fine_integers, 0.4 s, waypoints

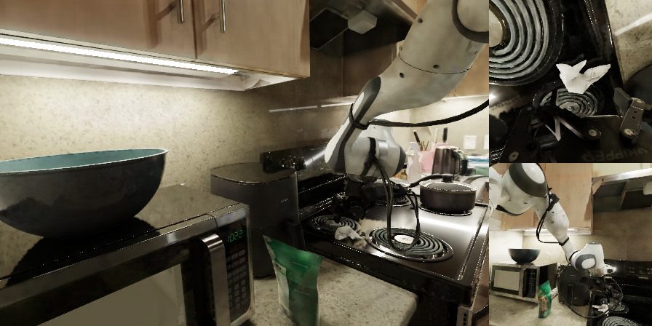R 603 -251 65, 29 -10 -95, 35 94 1, 89. Camera 161 471 395, 81 -57 -15, -58 -81 -5
60326,-25107,6549,5070,27840,-696,8915

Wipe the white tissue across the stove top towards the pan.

60902,-25627,2179,5080,27861,-754,8916
